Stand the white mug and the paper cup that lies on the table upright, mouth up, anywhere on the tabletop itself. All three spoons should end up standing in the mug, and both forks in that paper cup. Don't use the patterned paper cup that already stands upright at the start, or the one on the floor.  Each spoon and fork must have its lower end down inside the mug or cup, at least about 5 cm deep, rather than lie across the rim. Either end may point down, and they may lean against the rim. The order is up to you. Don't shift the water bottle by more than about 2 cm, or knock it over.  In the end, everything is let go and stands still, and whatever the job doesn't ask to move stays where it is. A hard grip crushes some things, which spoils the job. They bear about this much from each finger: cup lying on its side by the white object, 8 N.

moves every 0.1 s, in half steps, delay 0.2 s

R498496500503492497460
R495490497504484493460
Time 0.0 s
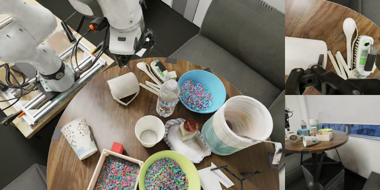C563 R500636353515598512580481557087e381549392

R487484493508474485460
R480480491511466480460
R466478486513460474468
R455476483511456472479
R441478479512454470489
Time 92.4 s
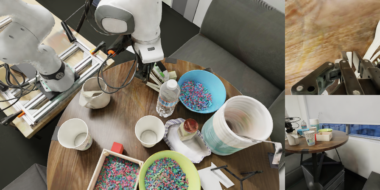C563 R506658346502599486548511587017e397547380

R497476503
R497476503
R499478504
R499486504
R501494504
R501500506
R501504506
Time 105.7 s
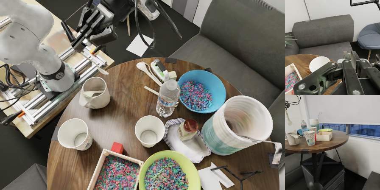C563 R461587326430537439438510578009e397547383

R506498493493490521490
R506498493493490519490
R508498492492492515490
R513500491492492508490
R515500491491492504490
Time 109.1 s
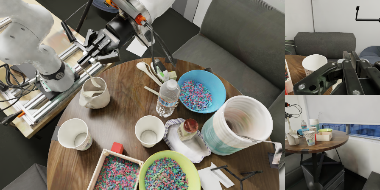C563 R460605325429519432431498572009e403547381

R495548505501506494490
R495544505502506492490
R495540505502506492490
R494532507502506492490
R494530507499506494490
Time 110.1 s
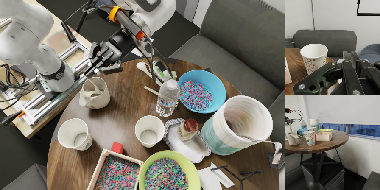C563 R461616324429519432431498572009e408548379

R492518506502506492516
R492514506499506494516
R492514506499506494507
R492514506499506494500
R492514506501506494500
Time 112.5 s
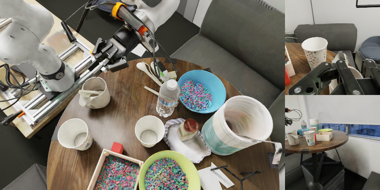C563 R465617329430526433432504573025e409548379

R541482525498512450500
R545494519499512446500
R544500515499514444500
R545506509502516443500
R546512505502516443500
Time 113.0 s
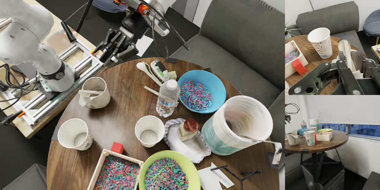C563 R474615335436544437440524577025e408548380

R549516502503518445500
R549520502503520445500
R551526500505522446500
R551530500505522448500
R550534498507524448500
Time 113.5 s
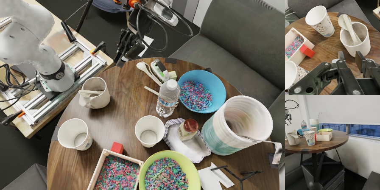C563 R484619336450565444461541582025e404547381

R548538497506524450500
R544544496508524450500
R540548495510526451500
R536550496510526453500
R534550496511526453500
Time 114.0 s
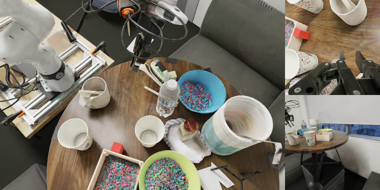C563 R496626337467582454489545589025e402547381

R530552497513528454500
R528554497513528456500
R522554495515528456500
R519554497517528457500
R513552497518528459500
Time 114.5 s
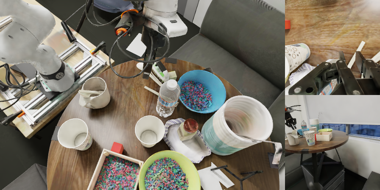C563 R507636336487593466519536591025e400547380

R504548499517526463500
R498538500513520472500
R491532502512516476500
R491528504511514480500
R489524503511512482500
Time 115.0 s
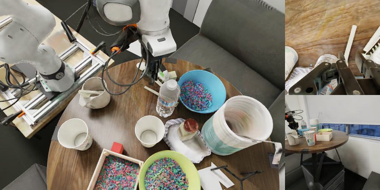C563 R513644336506597478542518589025e397547380

R487524503510512486500
R485518502506506491500
R485518502506506491500
R487518503507508487500
R487520503507508487500
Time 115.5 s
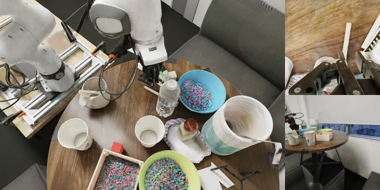C563 R514648336515597483552506585025e396547380

R483516504506504493500
R480510505
R482506506
R484504506
R484504506
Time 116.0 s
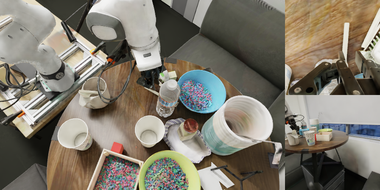C563 R514650335520597487556500583025e395547380

R484504506
R484504506
R486504507
R488502505
R493500504
R498500501
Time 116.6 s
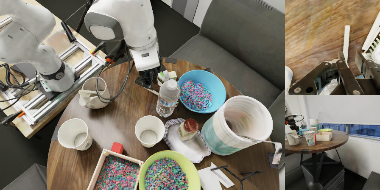C563 R513651336520597487556500583025e394547381

hold
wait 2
R502512500
R502524499498494500500
R504536499498492500500
R505544497500492500500
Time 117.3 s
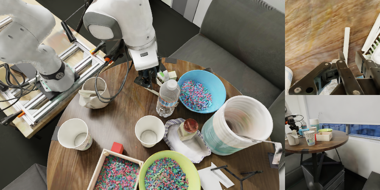C563 R512651336520597487556500583025e393547381

R507540496500494502500
R509536496
R509532496
R510528494
R510526494
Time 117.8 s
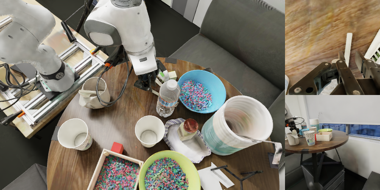C563 R512656336521597487554499584025e395547380

R508526494
R508526494
R508522494
R506518493
R506512493
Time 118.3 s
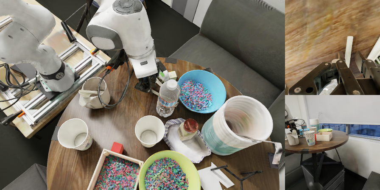C563 R512660336521597488554499584025e397547379

R506508493
R506508493
R506506493
R506506493
R506506493
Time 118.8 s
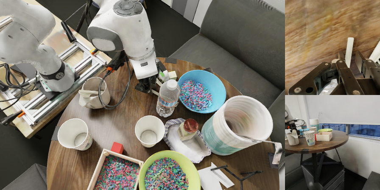C563 R513661336521597488553499585025e398547378

R506504493
R506504493
R506504493
R506504493
R506504493
R505504495
R505504495
R503504495
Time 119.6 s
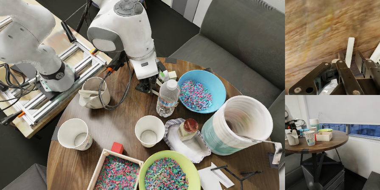C563 R513661336521597487552500585025e398547378

R503504495
R503504497
R503504497
R503504497
R503504497
R503504497
R503504497
R503504497
R502504499
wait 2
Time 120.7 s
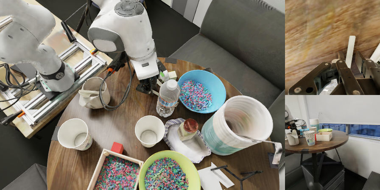C563 R513661335521597487552500585025e399547378

R498504501
R498504501
R498504501
R498504501
R498504501
R498504501
R498504501500500500474
R498504501500500500474
R498502501500500502477
R495498503500500502488
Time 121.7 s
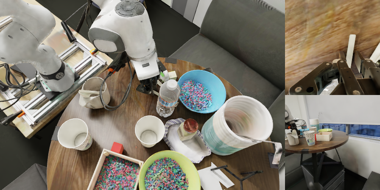C563 R514661335521597487553500585017e399547378

R495498503501500502490
R495498503501500502490
R495498503501500502490
R495498503
R495498503
R495498503
R495498503
R495498503
R495498503
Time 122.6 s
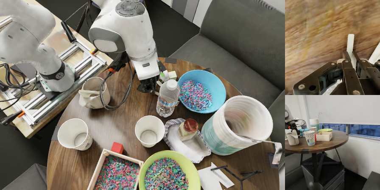C563 R514661335521597487553500585010e399547378

R495500503
R495500503
R497500503
R497500503
R492494508
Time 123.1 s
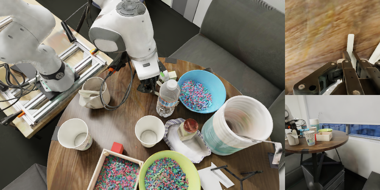C563 R513661335520597487553501585010e399547378

R488488514
R477474525
R465460535
R456440547500498500490
R450422554500498500490
R451408558502494507490
R453402556505492514490
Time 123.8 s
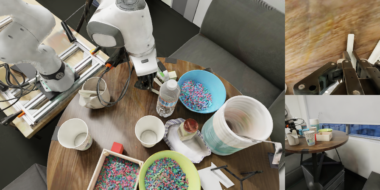C563 R510658338516598488553502585010e396547380

R461398542506490524490
R472394528508486533490
R472392503513484538490
R471392485515482541490
R463396456516482543490
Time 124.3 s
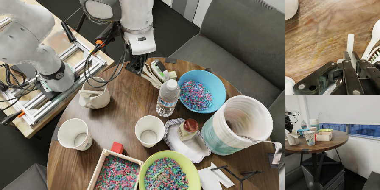C563 R499643346499600491549509587010e387547384

R455398433518482544490
R445402412518484544490
R441404403516484543490
R449416407516486537490
R457428415513486530490
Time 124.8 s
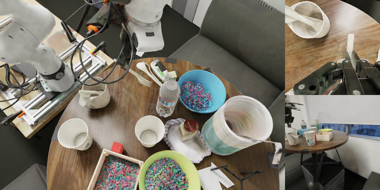C563 R486625338470595500539513591010e395547379

R461438423512486526490
R479454443508488516490
R477456443509490515490
R472456438508490516490
R462450429510490519490
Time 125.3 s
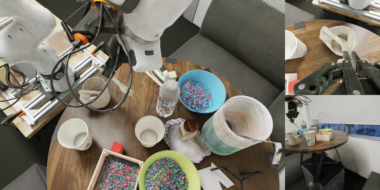C563 R475614325451587505532512594010e404548373

R476462440507490514490
R474464438509490515490
R471462433510490517490
R461458424512490519490
R474466438509492513490
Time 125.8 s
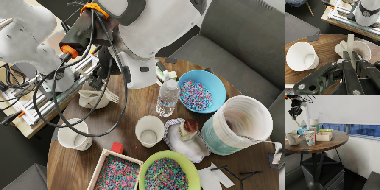C563 R466608316439579508527511596010e409549368

R473470436509492515490
R469470433510490517490
R461466424513490522490
R460470420515490524490
R463476423515492522490
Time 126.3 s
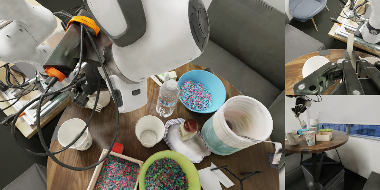C563 R457603305428569511523508597010e414551363

R470482431514492520490
R484486447509492513490
R488488456508492510490
R493488463506492510490
R492488465506492508490
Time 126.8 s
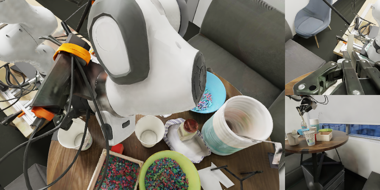C563 R448600295418555515520502598010e420554357

R494490468506494508490
R496492468505494505490
R495492470505494505490
R497494470505494503490
R497494470505494503490
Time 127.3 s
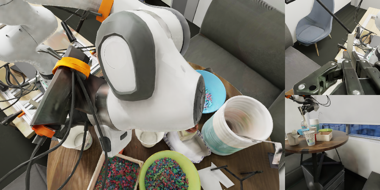C563 R445599291414548516518500598010e423556354

R498494475503494503490
R501494478
R506494483
R508494485499496496490
R507492487499496496490
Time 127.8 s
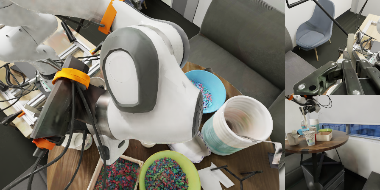C563 R444599288411543517518498598010e425557353

R507492487499496496490
R507494487499496496490
R508494485499494496490
R508494485499494496490
R508494485499494494490
R508494485499494494490
R508494485499494494490
R508494485499494496490
R507496487499496496490
R507496487499496496490
R507498489499496496490
R507498489
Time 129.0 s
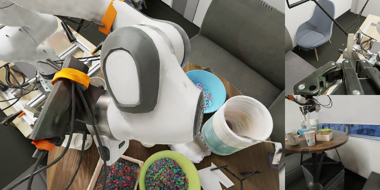C563 R444599288411543517518498598010e425557352

R507498489
R507500489
R507500489
R507500489
R507500489
R507500489
R507500489
R506500491
R506500493
R503502495
R503502495
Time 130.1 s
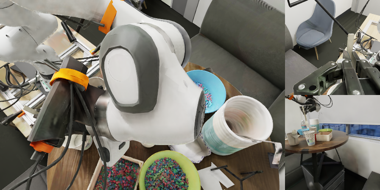C563 R444598287412544517517497598010e425557352

R503502495
R503502495
R503502497
R503502497
R503502497
R503502497
R503502497
R501502496
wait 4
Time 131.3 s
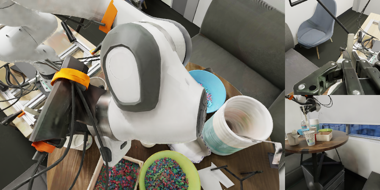C563 R445598287412545515516498599010e425557352

R498524500
R498546501
R497574503
R496594507
R495578513
R494582517
R494580517499506498490
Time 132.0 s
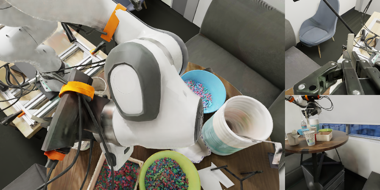C563 R445607285411544513513497599010e426557352

R494568517497506497490
R491564518499506498490
R491558518499508498490
R493556519499508498490
R494550517497508497490
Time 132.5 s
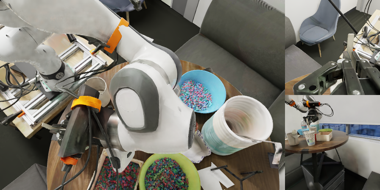C563 R445618284411543513512497599010e427558351

R494540517497508497490
R494534517499508498490
R493532519499508496490
R494532517499508496490
R494532517499508498490
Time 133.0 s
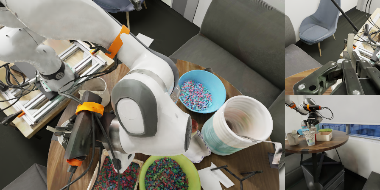C563 R445624284411543512512497599010e427559350

R494532517499508498490
R496530517499508498490
R495524519497508497514
R495518519497508497514
R493514519497508497514
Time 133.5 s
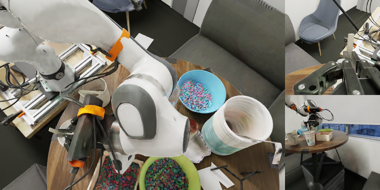C563 R445628284411543512512497599010e428559350

R495512519499508496505
R495512519499508496500
R495512519499508496500
R494512517499508496500
R494512517499508498500
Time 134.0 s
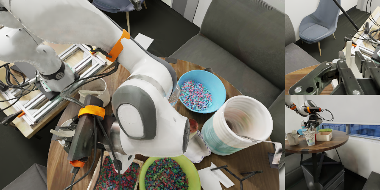C563 R445628284411543513513497599023e428559350

R494512517499508498500
R494512517499508498500
R494512517499508498500
R494512517499508498500
R494510515499506498500
R497506512
R498502508
R500498508
R501498506
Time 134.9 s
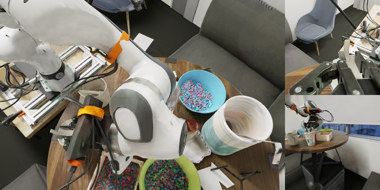C563 R444630286411544515516497599023e428559349

R501498506
R501498506
R501498506
R501498506
R501498506
R499498504
R499498504
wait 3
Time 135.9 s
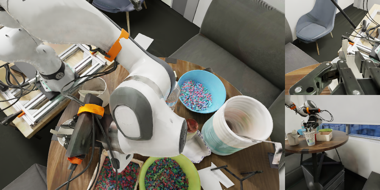C563 R445630287412544515516498599023e427559350

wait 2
R515488498
R528474495
R552454496498502493500
R570436501496504491500
R580430518494506484500
R585434533491508479500
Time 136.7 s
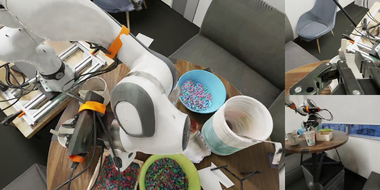C563 R447628286413547514515499599023e427559350

R572448534490508481500
R566458549491510479500
R561464560489510477500
R560470566489512477500
R561480571488510474500
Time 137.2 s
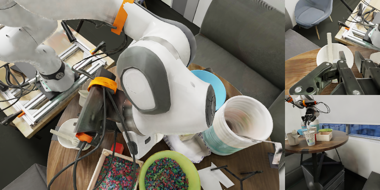C563 R460619292422560514519503598023e426557353

R560488573488508474500
R559498576488508474500
R539502557492506484500
R535510560492506484500
R536516562492506482500
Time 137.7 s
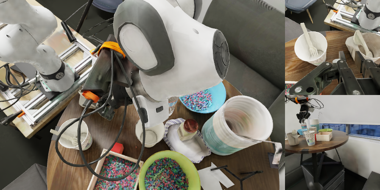C563 R472616306434574514526505596023e422554359

R542520574491508479500
R529514559493506486500
R528514562493506486500
R531520565494506484500
R539526576493506480500
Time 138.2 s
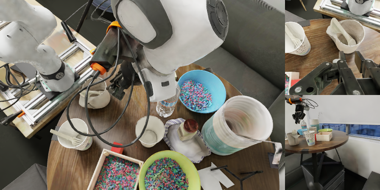C563 R480618318444582513532507595023e417551364

R526520560494504484500
R526522562494504484500
R527524566494506482500
R533530574493508480500
R524524560494506484500
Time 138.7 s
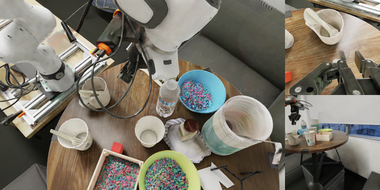C563 R487621330455588512537506593023e411549369

R524526562494506484500
R525530564494506482500
R532536572495508478500
R521528557496506484500
R521532559496506483500
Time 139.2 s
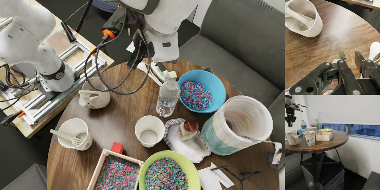C563 R495626342467594511543505590023e406548374

R524536562495508478500
R528542571494510474500
R527548575493510469500
R520546569493510469500
R512542559495510472500
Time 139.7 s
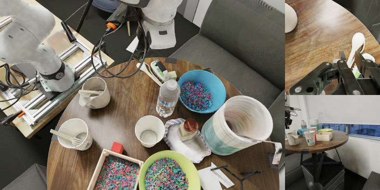C563 R502633354482598509549501587023e399547379

R505532540497506481500
R501528529497506481500
R503526523498506481500
R501526521498506481500
R499522520498504483500
